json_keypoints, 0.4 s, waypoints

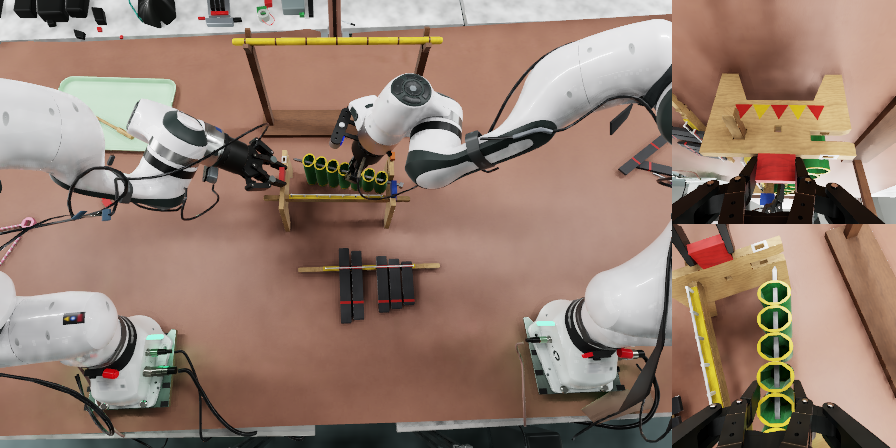R 399 -22 132, 8 28 -96, 94 -33 -2, 39. L 384 155 149, -3 -71 -70, 100 -4 0, 41. Camera -90 16 1039, 36 1 -93, -3 -100 -2
{"right": {"points": [389.6, -56.2, 246.5, 371.6, -12.5, 132.4, 427.3, -32.2, 131.3]}, "left": {"points": [387.7, 239.6, 233.5, 414.2, 153.3, 148.8, 353.3, 155.9, 149.1]}}

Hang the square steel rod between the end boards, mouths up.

{"right": {"points": [381.6, -51.3, 240.7, 375.1, -15.4, 126.0, 394.8, -18.9, 125.5]}, "left": {"points": [387.2, 240.6, 233.4, 393.2, 155.2, 148.8, 372.9, 156.1, 148.9]}}
